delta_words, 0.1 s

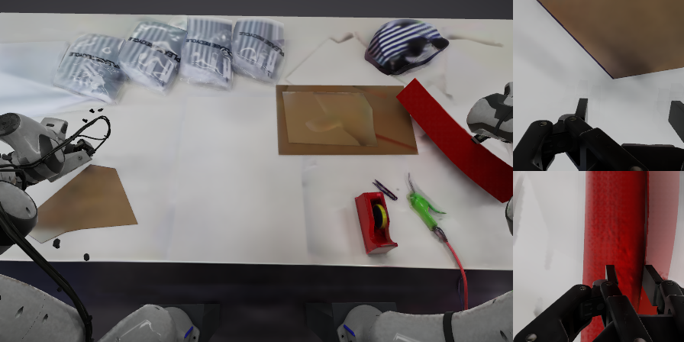R 751 744 433, 24 96 14, -82 28 -49, 32. L -664 872 407, -13 98 17, -80 0 -60, 80. Camera 902, 0 92 38, 100 0 0

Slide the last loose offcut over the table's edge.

R close 32 L left 2 down 6 near 1 tipaway 0 close 1
